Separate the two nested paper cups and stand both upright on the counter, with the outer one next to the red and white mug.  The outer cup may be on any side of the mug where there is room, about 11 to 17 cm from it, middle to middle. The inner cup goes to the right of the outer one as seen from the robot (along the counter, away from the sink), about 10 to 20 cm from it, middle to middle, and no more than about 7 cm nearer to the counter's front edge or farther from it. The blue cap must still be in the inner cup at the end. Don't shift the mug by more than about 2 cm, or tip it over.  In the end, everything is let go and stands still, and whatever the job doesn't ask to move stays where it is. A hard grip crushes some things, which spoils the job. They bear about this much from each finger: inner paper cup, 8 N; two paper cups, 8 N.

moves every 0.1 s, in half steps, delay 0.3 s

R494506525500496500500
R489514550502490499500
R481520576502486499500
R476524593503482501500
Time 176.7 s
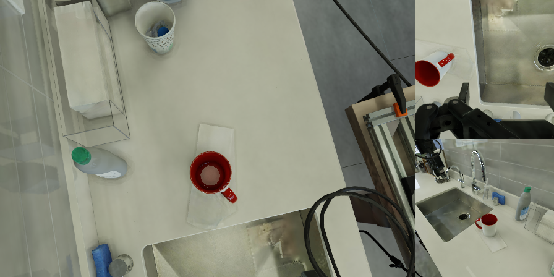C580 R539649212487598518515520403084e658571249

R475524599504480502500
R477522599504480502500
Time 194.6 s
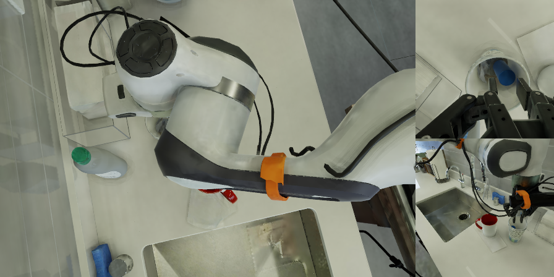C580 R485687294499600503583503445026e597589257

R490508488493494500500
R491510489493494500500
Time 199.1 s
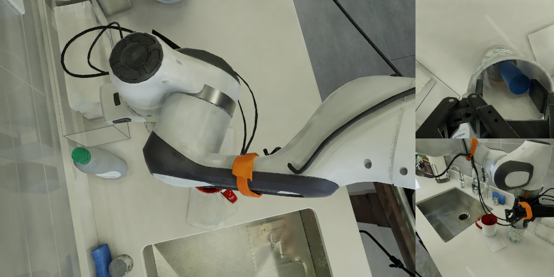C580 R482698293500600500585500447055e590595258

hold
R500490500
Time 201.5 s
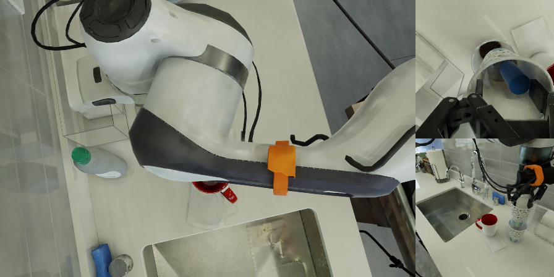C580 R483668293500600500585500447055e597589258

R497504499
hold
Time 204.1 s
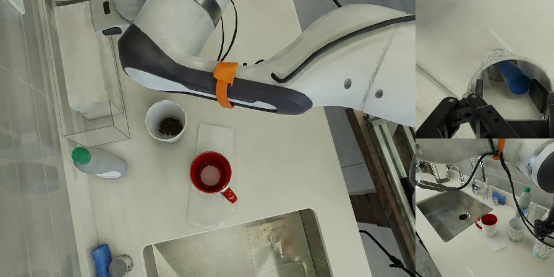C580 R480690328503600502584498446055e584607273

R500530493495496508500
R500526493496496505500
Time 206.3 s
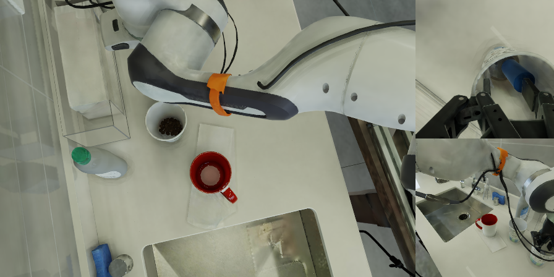C580 R479702327501600501584500446039e583609273

R534382486
R543404482501502494540
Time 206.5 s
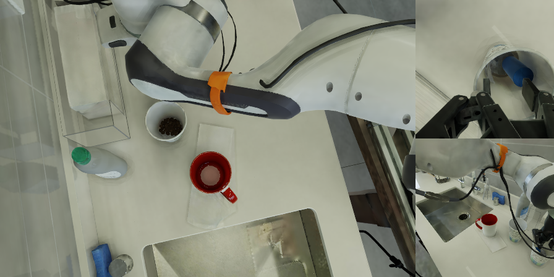C580 R478697327500600501585501447039e584608273

R549422481501502494540
R542454483503502493540
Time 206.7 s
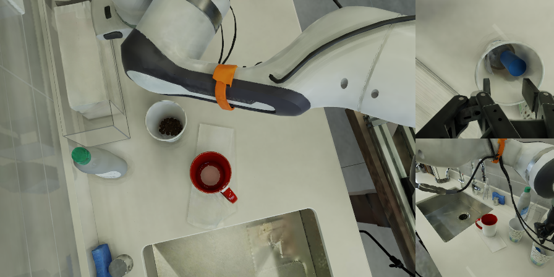C580 R479686326499600500585501447039e586605272

R536476487503502493533
R529492489503502493524
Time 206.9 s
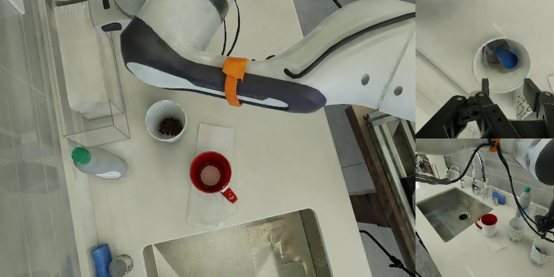C580 R480681326499600500585501447046e587602272

R526498493503502493516
R521496496503502493507
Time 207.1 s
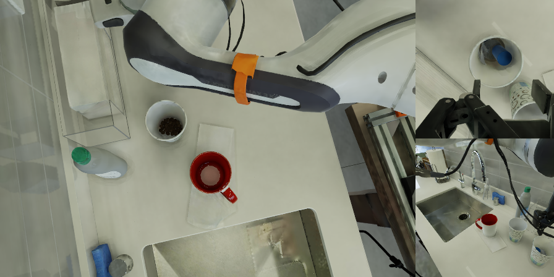C580 R481677325498600500585501447064e589600271

R519494497504502495500
R517490497504502495500
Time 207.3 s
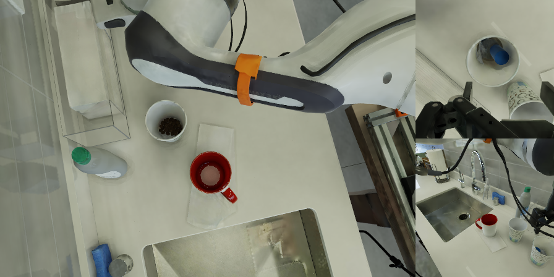C580 R482678324499600500585501447084e590599271

R513490494
R510494496
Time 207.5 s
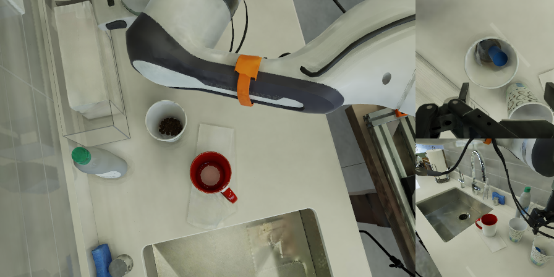C580 R483678324500600500585500447084e590599271

R504498500
R502502503
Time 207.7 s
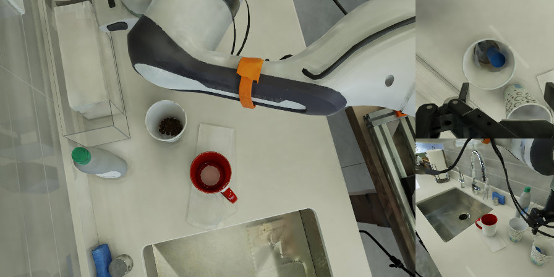C580 R484677324501600501585500447084e591598270

R500504504
R498502504
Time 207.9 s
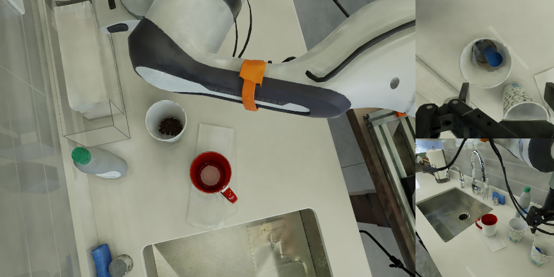C580 R485676323501600501585500447084e591598270

R497502502
R496500500
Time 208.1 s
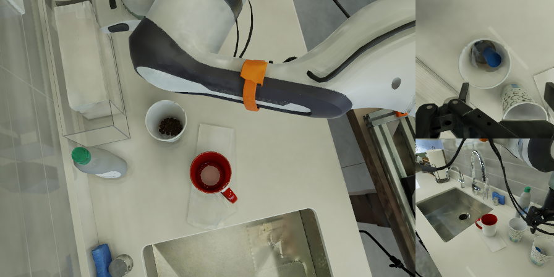C580 R485676323502600501584499446084e591597270

R496500500
R496502500
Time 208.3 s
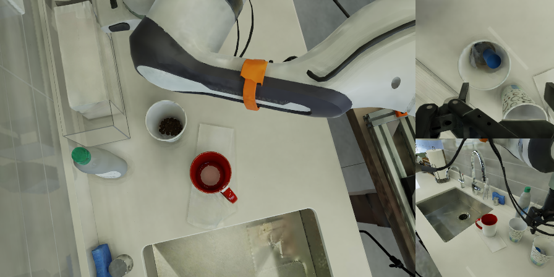C580 R485677324502600502584499446084e591597270

R497502502
R497502502
R497502502
R497502502
R497502502
R497500502
R497500502
R497502502
R497500502
R497500502
R497500502
R497500502
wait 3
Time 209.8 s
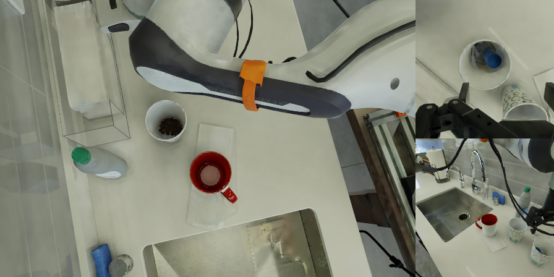C580 R485677324502600502584499446084e591598270

hold
hold
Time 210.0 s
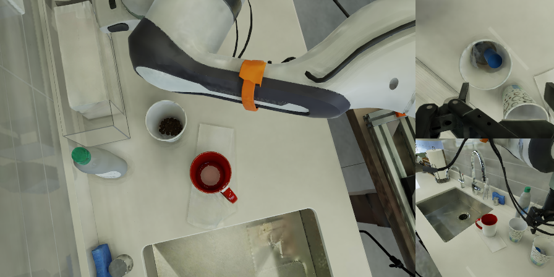C580 R485677324502600502584500446084e591598270

hold
hold
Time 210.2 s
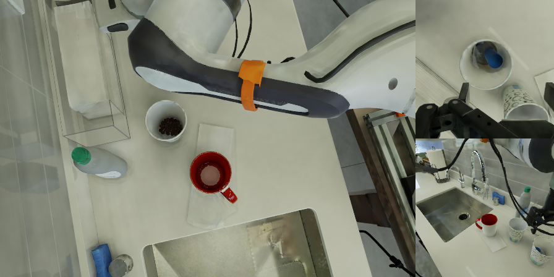C580 R485677324502600502584500446084e591598270

done
